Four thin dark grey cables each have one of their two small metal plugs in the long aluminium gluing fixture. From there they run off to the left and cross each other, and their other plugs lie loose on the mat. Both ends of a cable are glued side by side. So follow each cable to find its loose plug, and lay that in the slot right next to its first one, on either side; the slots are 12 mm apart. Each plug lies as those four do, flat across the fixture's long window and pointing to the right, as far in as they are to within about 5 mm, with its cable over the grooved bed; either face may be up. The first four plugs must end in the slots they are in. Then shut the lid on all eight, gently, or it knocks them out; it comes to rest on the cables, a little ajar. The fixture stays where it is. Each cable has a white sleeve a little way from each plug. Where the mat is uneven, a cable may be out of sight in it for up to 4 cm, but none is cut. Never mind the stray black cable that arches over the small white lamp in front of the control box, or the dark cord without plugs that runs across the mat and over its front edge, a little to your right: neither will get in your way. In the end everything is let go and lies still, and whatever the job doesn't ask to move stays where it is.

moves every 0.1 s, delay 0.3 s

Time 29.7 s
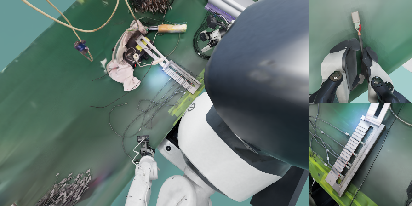C580 R559678374417554486508537592121e651645316 L488730223495595532599501513002e475614150

L500486503
L499492503
L499497503
L500499502
L500499502
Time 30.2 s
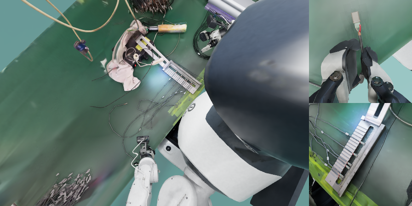C580 R559678374417554486508537592121e651645316 L488724223495594533599501513002e476609148

L500499502
L500499502
L500499502
L500499502
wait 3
L502499507500502500499
L505497514500504500499
L510495532501507500499
L515494545500510500499
